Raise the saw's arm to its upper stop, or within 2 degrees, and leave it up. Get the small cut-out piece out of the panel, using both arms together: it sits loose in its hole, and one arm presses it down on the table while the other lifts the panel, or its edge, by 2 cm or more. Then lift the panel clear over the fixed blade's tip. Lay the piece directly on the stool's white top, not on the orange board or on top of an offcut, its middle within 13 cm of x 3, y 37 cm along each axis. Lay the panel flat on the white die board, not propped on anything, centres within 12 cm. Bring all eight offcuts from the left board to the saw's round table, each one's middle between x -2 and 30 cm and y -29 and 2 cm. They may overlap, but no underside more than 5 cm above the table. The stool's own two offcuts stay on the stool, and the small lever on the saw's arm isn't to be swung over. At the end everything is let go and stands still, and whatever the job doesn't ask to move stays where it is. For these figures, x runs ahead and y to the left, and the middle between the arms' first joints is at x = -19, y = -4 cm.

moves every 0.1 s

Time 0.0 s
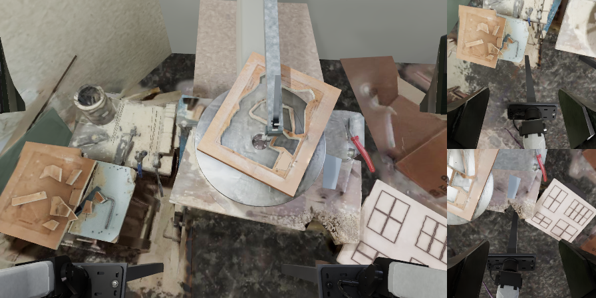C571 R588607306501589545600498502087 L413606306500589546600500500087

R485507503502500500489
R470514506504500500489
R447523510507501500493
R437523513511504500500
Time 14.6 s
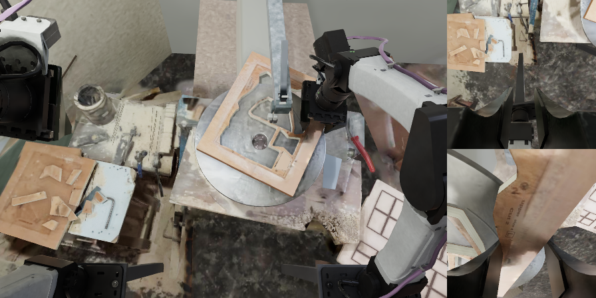C571 R558683327501599510599500488051 L439615300510589544598498481027

R508501495 L571518491509501499500
R514497493 L571519493509500498500
R521497489 L571518494509500498500
R526498485 L573518495510500497500
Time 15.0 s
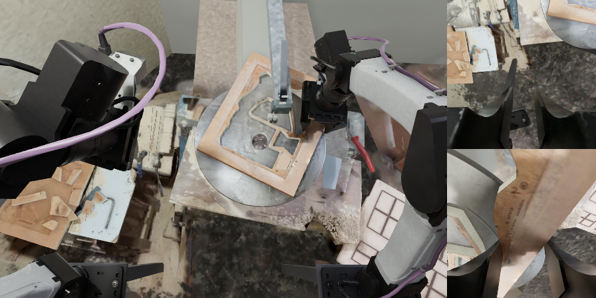C571 R558683327501599512599501488051 L461622294516588546595499470027

R531498483 L575521497509500498500
R500500500500500500490 L500500500500500500500
R500500500 L500500500500500500500
R497499503 L488494501
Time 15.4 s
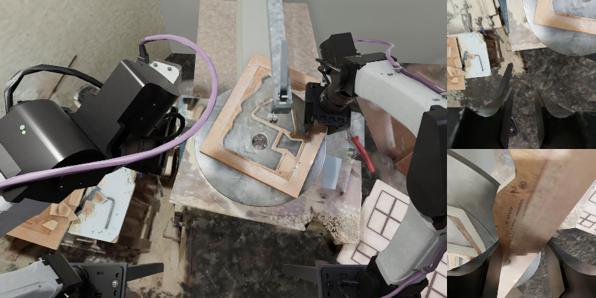C571 R559683326500599513599502487051 L473626293517586547595498468027

R499499503 L504497490501504500500
R499498503 L502498493
R499498503 L498498496
R499498503 L498498496
R499495505501500500490 L514503493501502500500
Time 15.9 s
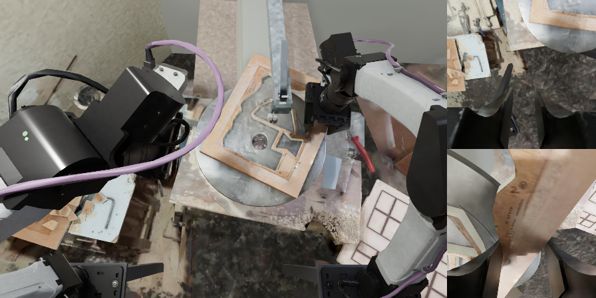C571 R559683326500599513599502487051 L474626292519586547594498466027

R498491507502500500490 L531508491503504500500
R499492507 L555517488505505500500
R500492506 L571524491506504500500
R505492503 L580527494508503499500
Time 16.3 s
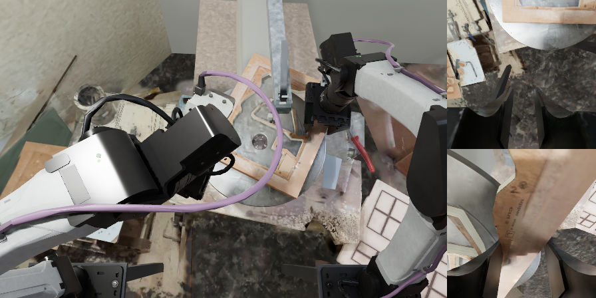C571 R559683326500599513599502487051 L491633285522587545589500455027

R510492500 L584523498510502496500
R515492496 L584520505511501493500
R519493492 L584521509511500492500
R524494488 L578529517509498493500
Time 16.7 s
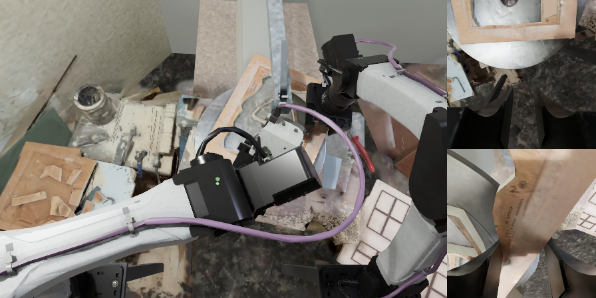C571 R560683326499599514599503487051 L516645283526584547586502450027

R526495487499500499490 L573536521508497495500
R521495489 L560538526506496495500
R515495492 L551536529506497496500
R513495492 L539531531505497496500
